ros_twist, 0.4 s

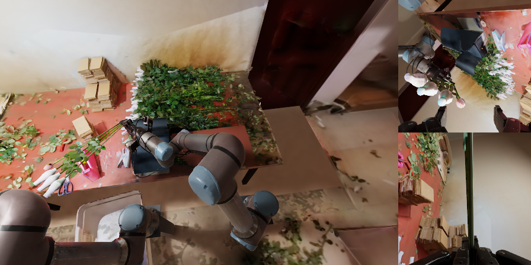R 436 354 353, 67 73 -9, 17 -4 98, 7. L 107 728 382, 70 -68 -21, 45 66 -60, 66. Camera -127 -3 1103, 52 -3 -85, -10 -100 -2

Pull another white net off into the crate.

right_twist: {linear: {x: 0.000, y: 0.000, z: 0.000}, angular: {x: 0.00, y: 0.00, z: 0.00}}
right_gripper: {position: 0.000}
left_twist: {linear: {x: 0.052, y: -0.077, z: 0.012}, angular: {x: -0.42, y: 0.44, z: 0.20}}
left_gripper: {position: 0.066}
